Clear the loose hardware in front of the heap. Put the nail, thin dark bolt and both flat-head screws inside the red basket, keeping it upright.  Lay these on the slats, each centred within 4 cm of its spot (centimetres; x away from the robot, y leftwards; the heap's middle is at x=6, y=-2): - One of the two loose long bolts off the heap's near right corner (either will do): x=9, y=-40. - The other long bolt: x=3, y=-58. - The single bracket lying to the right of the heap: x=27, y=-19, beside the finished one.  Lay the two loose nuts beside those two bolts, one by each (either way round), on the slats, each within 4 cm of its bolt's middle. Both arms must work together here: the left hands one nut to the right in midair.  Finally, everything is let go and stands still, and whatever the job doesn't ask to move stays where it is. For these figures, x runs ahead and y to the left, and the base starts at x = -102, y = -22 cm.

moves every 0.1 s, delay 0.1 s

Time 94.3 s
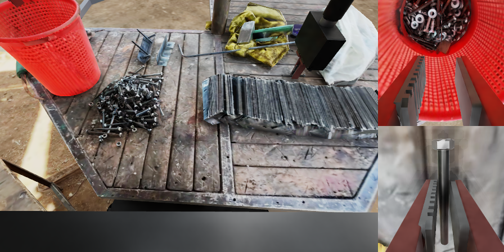C556 R589602365500600500492500400008e609511300 L407544359501598519424488564020e398483276 E500557

hold
hold
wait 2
R500502500
R500504500
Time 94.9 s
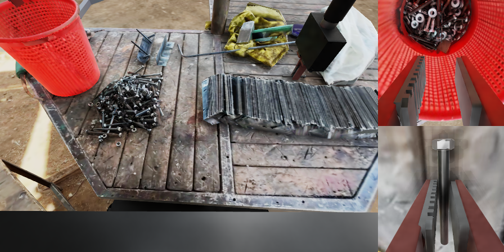C556 R588602365500600500493500400008e610511300 L407544359501598519424488564020e398483276 E500557

R500503500500500499514
R500500500500500500513
R500500500500500500507
hold
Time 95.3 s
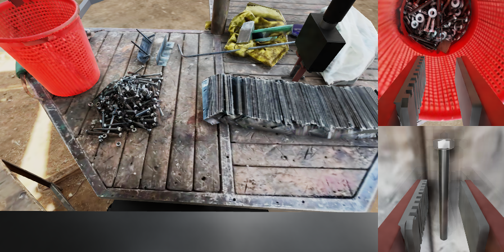C556 R588602365500600501493501400020e610511300 L407544359501598519424488564020e398483276 E500557

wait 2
R500498500
R500496500
R500490500
R500486500
R500491501
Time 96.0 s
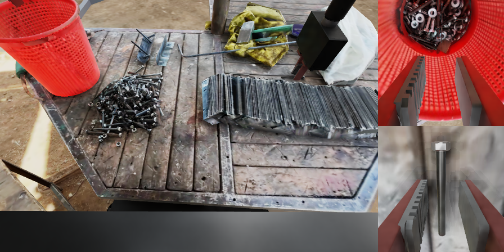C556 R589599365500600500493500400020e610510299 L407544359501598519424488564020e398483276 E500557

R500498500
hold
hold
R491497500500500501500e497499500
R467488500502500503500e489494498
